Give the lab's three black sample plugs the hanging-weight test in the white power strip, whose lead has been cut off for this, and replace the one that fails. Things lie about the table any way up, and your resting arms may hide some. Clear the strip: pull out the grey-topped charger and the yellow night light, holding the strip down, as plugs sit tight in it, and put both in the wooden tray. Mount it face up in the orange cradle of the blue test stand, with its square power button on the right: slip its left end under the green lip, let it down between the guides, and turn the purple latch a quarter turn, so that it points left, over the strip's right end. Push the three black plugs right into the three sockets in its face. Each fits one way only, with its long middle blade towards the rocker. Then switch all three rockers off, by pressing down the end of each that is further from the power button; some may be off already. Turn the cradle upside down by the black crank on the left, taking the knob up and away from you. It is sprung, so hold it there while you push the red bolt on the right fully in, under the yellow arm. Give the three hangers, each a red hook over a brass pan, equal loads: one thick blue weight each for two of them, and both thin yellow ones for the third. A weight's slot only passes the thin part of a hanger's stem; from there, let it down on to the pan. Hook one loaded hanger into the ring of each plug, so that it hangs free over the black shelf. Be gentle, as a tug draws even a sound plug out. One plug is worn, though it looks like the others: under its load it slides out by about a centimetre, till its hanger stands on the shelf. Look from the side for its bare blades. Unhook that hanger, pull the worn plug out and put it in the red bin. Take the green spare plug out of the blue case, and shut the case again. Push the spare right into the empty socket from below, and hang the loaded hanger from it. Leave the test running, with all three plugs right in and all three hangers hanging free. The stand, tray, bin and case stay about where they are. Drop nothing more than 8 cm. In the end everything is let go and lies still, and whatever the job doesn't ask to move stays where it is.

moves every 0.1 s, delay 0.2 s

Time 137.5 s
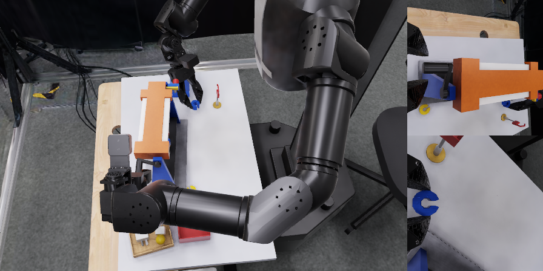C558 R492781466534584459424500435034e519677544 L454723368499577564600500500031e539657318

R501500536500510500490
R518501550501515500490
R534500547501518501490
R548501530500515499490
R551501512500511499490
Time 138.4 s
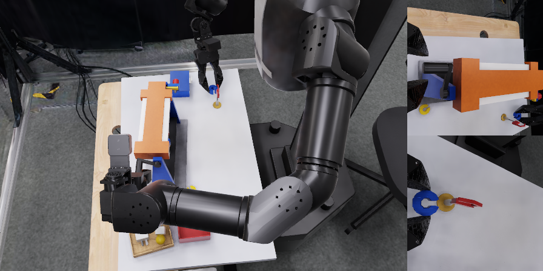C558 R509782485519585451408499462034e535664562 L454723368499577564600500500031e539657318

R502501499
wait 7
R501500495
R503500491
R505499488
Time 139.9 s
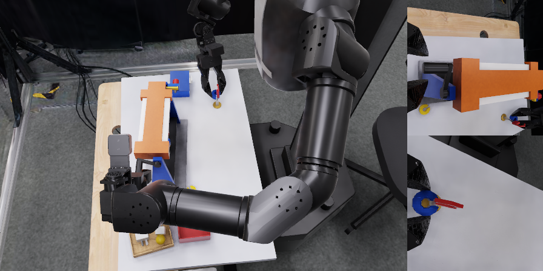C558 R511782479519585451408499462034e535666560 L454723368499577564600500500031e539657318

R502512494
R501510499
R501508500
R500509500
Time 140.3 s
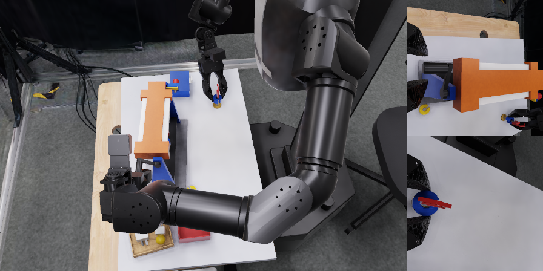C558 R513785476519585451408499462034e535669559 L454723368499577564600500500031e539657318

R500509500
R500508500
R500508500
R500508500
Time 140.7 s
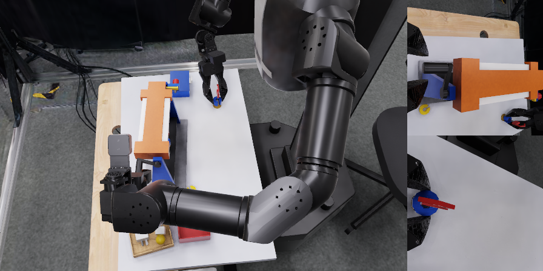C558 R513788476519585451408499462034e535671557 L454723368499577564600500500031e539657318

R500507500
R499504501
R499502500500500500514
R499500500500500500511
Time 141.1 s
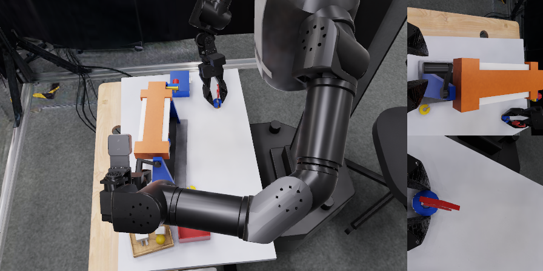C558 R513791476519585451408499462034e535673556 L454723368499577564600500500031e539657318

R499500500500500500509
hold
hold
hold
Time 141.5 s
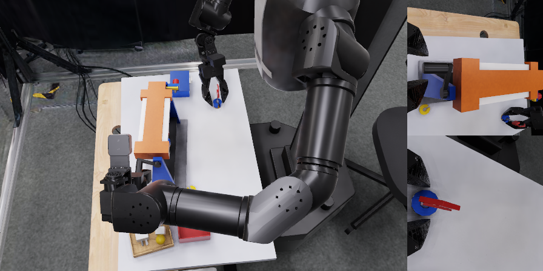C558 R513791475519585450408499462044e535673556 L454723368499577564600500500031e539656318

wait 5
R496492511 L517494509501499500500
R493483521 L533489517503499500500
R485473530502507501500 L550488525504499500500
R483466530503514501500 L556490531504498500500
R485462524505525500500 L558498539504499499500
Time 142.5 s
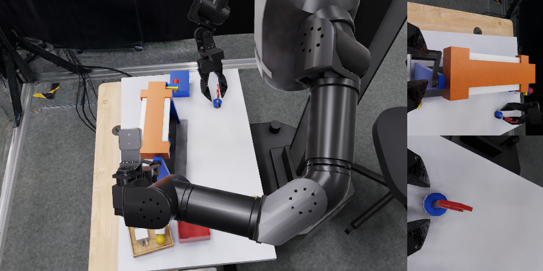C558 R511787481519585450407499463044e535668559 L461720373497574567600501502031e546652315

R488462518506533499500 L555505543504499499500
R492460512504534499500 L551513549505499499500
R491460513503535500500 L548518551505499499500
R490460514501535501500 L542524554506499499500
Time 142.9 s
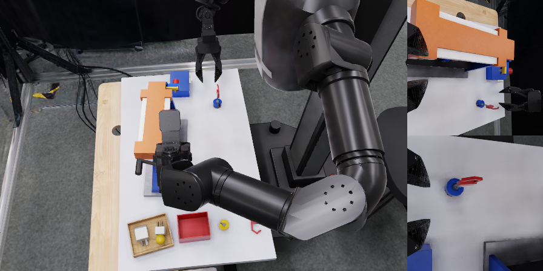C558 R503772490500588453400501502044e538651568 L481719389494569572600503506031e558643310

R490461514499535501500 L537528555506500499500
R491466515498532501500 L532532558506500498500
R492469514498529501500 L528533559506499498500
R496478511499522501500 L525535559506499499500e502554521
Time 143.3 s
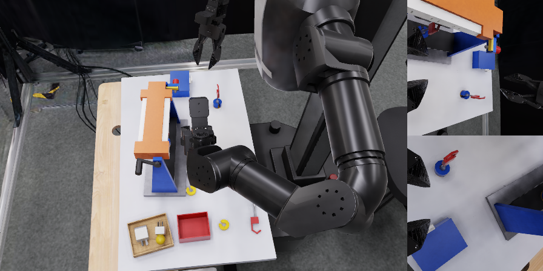C558 R498756495475588459414499552044e540634571 L494729410492564576600503509031e560649311

R498483508499516501500 L523536558506499499500e506557527
R501491504499509500500 L520536557507498499500
R502498502 L518537556506498499500
L521539557505498498500
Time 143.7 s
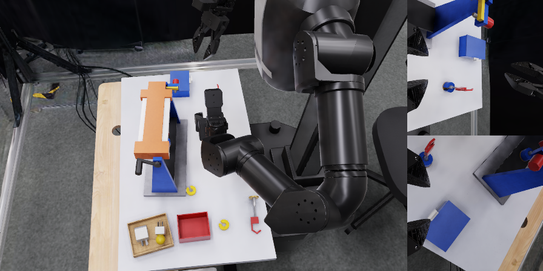C558 R495748499462586466433500574044e541624572 L502743433490558581599502511031e559668320

L520538557505498499500
L519535552505499499500
L518533547505499498500
L513526536503499499496
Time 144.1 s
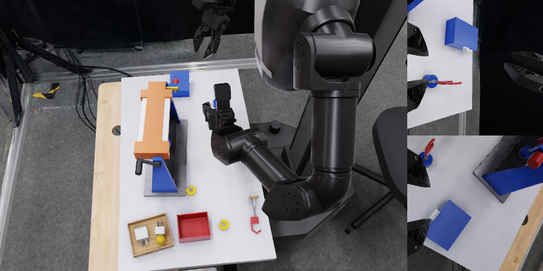C558 R495747499462586467434500575044e541624572 L509759457487552585599502514031e560687335

L511520527502499499500
L506510513e506509514
L504504504e506504506
hold
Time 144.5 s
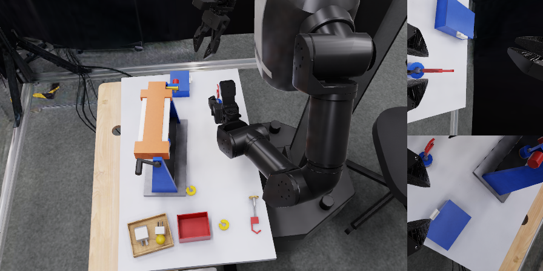C558 R495747499462586467434500575044e541624572 L513766468487549586599500515028e561694345

hold
hold
hold
L499506508
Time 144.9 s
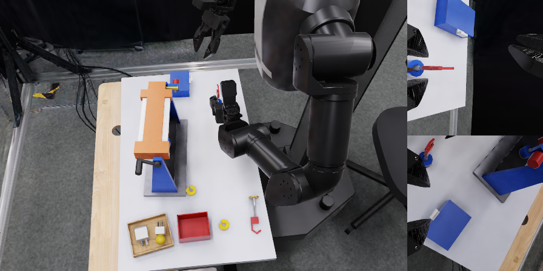C558 R495747499462586467434500575044e541624572 L513767468487549586599500515028e562695347

L497512515
L497513518
L498513516
L498512516
L498512516
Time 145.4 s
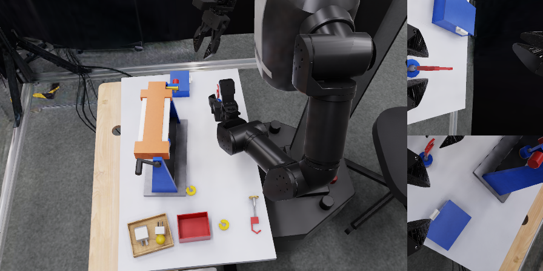C558 R495747499462586467434500575044e541624572 L512771474487549586599500515028e561698353

L498507510
L500503503500500500472
L500501499500500501472
L500500499500500501480
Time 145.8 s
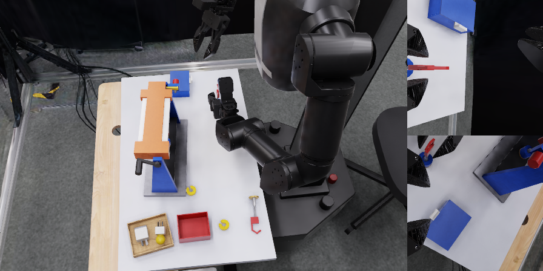C558 R495747499462586467434500575044e541624572 L512774478487549586599500515024e560700357

L500501499500500500494
L500501499500500500494
L500501499500500500494
L501493499
L501486499
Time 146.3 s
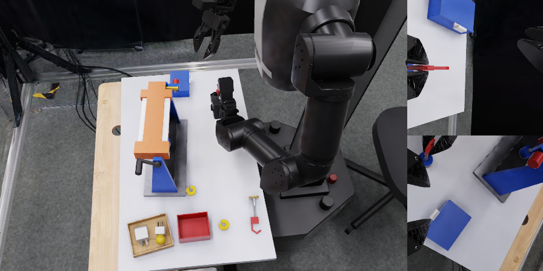C558 R495747499462586467434500575044e541624572 L512774478487548587599500515007e560700357

L500479500
L499478501
L499486501
L499494501
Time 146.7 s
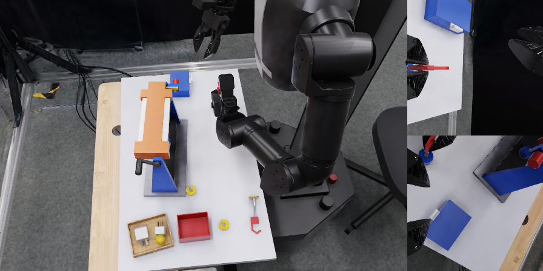C558 R495747499462586467434500575044e541624572 L512770478487549586599500515007e560699355

hold
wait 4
L489498482497491498494
L480497465494481496494
L473496448492473496494
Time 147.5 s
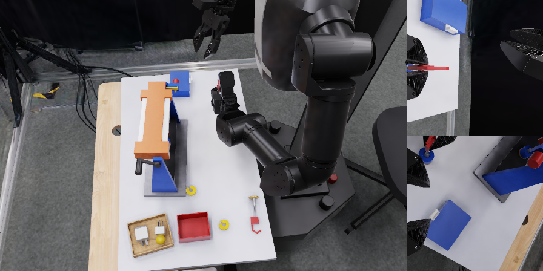C558 R495747499462586467434500575044e541624572 L511767477485549586598500518007e561698353

L471494442492469496494
L471492438493467496494
L471491438494467497494
L474490437496467500494
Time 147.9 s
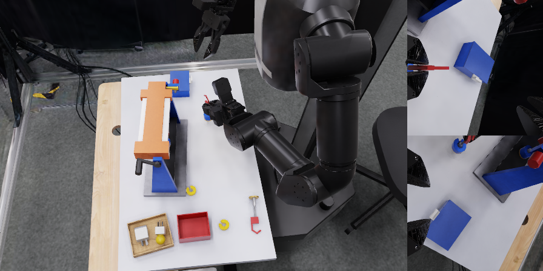C558 R495747499462586467434500575044e541624572 L499766456457560568584498554007e572694347

L475488435498467502494e544492507
L481487434501467504494e547490510
L482485434503466507494
L484486434504467509494
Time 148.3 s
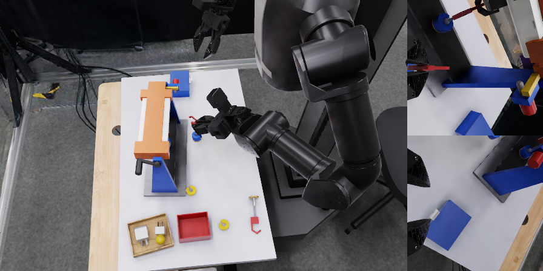C558 R495747499462586467434500575044e541624572 L487761426428561534544503590007e588691347

L484487434504467510494
L480494455503478506494
L476500478502489503494
L476500492500496502494
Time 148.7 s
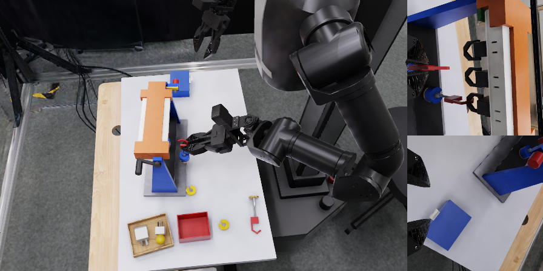C558 R495747499462586467434500575044e541624572 L480756404414550505506501600007e599689352

L481500497
L490500500
L496500500
hold
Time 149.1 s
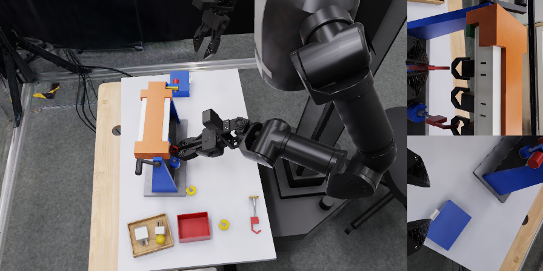C558 R495747499462586467434500575044e541624572 L473756400413549500500500600007e597692356

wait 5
L492500500
L486500500
L488499500
L490501500
